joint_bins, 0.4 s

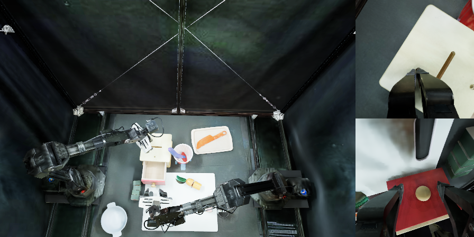R joints 16 50 -37 -39 78 -59, -29 112 53, 58 19 -79, 2 97 24, 49. L joints 32 -7 34 2 30 -2, 213 140 122, 29 -43 -86, -84 -54 -2, 0. Camera -208 9 1232, 44 -1 -90, 2 -100 1

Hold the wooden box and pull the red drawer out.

129 127 128 128 130 128 185 127 128 128 130 128 126 0
